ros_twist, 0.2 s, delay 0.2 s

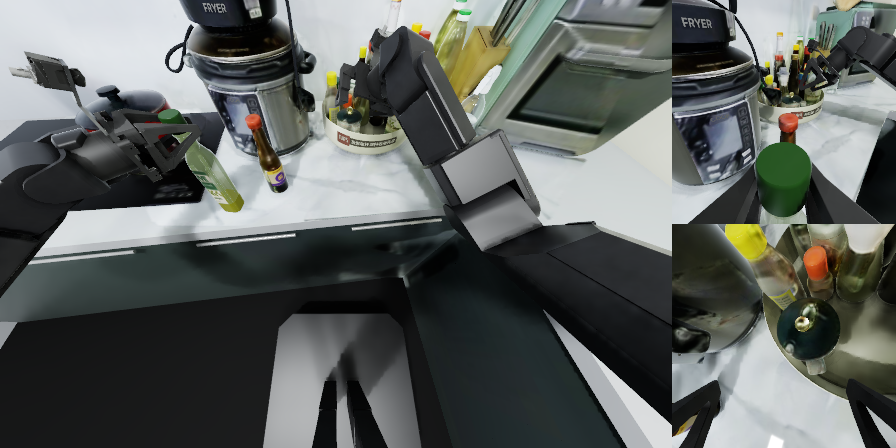R 715 -24 162, 50 42 -75, 22 -91 -36, 99. L 516 273 232, 73 -68 -10, -68 -73 0, 28. Base. Camera 220 27 424, 50 0 -87, 0 -100 0

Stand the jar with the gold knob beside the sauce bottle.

right_twist: {linear: {x: 0.044, y: -0.035, z: -0.056}, angular: {x: -0.09, y: 0.14, z: -0.13}}
right_gripper: {position: 0.100}
left_twist: {linear: {x: 0.000, y: 0.000, z: 0.000}, angular: {x: 0.00, y: 0.00, z: 0.00}}
left_gripper: {position: 0.000}
cmd_vel: {linear: {x: 0.000, y: 0.000}, angular: {z: 0.00}}
